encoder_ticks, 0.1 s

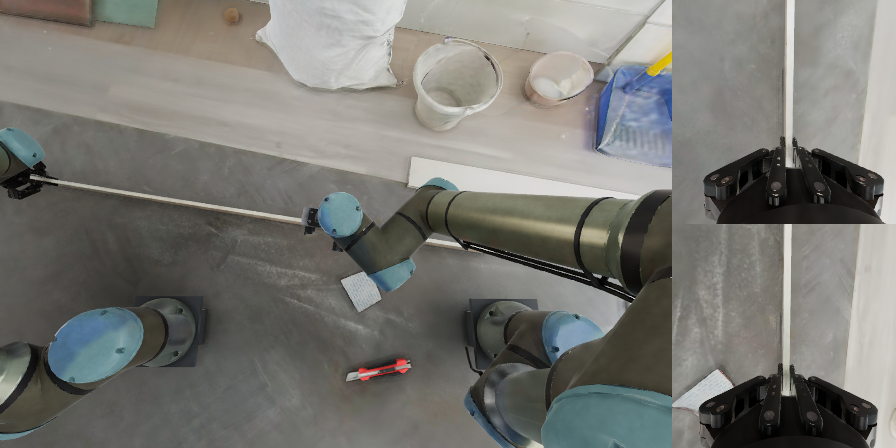R joints 134 -70 130 -156 -98 144, 265 -16 100, 17 -3 -98, 97 -15 18, 11. L joints 124 -62 118 -152 -97 134, 393 805 95, 17 -3 -99, 97 -15 17, 11. Camera 79 1 884, 24 0 -97, 1 -100 0
3577,1254,3526,273,932,3683,11,3464,1338,3385,317,946,3573,11

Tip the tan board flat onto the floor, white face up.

3637,1288,3554,152,824,3729,0,3508,1360,3429,169,849,3601,0
